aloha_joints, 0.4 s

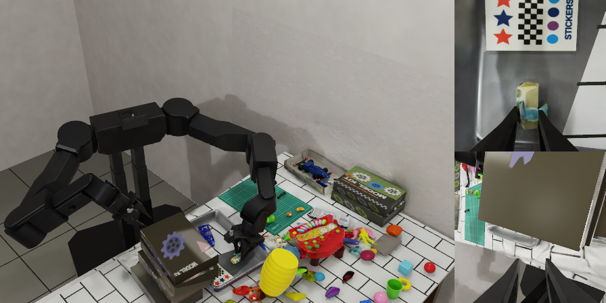R joints -69 39 50 -122 -107 -62 65, 515 -81 156, 22 64 -74, 28 -77 -58, 29. L joints 82 -34 -87 58 79 -51 -61, 677 184 23, 10 -35 -93, -97 -26 0, 22. Torso joints 160. Base. Camera 1679 -367 1225, -74 37 -56, 45 89 0
[1.433, -0.598, -1.522, 1.017, 1.383, -0.885, -1.059, 0.22, -1.196, 0.681, 0.872, -2.137, -1.872, -1.083, 1.131, 0.29, 0.160, 0.000, 0.000, 0.000]

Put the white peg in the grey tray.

[1.422, -0.589, -1.512, 1.009, 1.377, -0.879, -1.057, 0.36, -1.196, 0.681, 0.872, -2.137, -1.872, -1.083, 1.131, 0.30, 0.160, 0.000, 0.000, 0.000]
